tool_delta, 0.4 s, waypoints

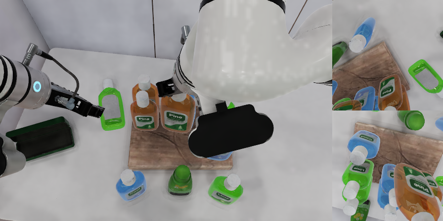R 24 430 279, -9 90 42, -97 2 -24, 30. L -153 447 257, 23 91 36, -86 2 50, 56. Camera 764, 0 88 48, 100 0 0

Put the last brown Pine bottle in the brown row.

R525569589490500480470 L500500500499500500501
